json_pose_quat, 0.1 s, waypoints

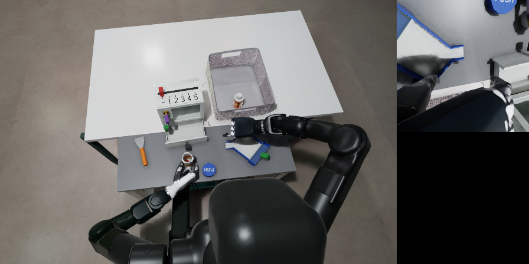R 434 -108 132, 9 21 -97, 4 98 21, 77, tips -15 64 176, -16 154 183, -23 96 122, -42 99 120, -60 102 115. L 363 100 36, 98 -10 -15, -10 -99 -1, 44, tips -4 91 170, -6 152 180, 4 105 117, 24 109 118, 42 111 116. Camera 63 58 1043, 40 -1 -91, -8 -100 -2
{"right": {"position": [0.434, -0.108, 0.132], "rotation": [0.040, 0.024, 0.993, 0.106], "gripper": 0.077, "thumb": [-0.015, 0.064, 0.176], "index": [-0.016, 0.154, 0.183], "middle": [-0.023, 0.096, 0.122], "ring": [-0.042, 0.099, 0.120], "little": [-0.060, 0.102, 0.115]}, "left": {"position": [0.363, 0.100, 0.036], "rotation": [0.030, 0.757, -0.042, 0.651], "gripper": 0.044, "thumb": [-0.004, 0.091, 0.170], "index": [-0.006, 0.152, 0.180], "middle": [0.004, 0.105, 0.117], "ring": [0.024, 0.109, 0.118], "little": [0.042, 0.111, 0.116]}}

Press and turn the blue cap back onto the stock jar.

{"right": {"position": [0.403, -0.089, 0.108], "rotation": [0.048, -0.101, 0.990, 0.091], "gripper": 0.083}, "left": {"rotation": [0.027, 0.759, -0.041, 0.650], "gripper": 0.000}}
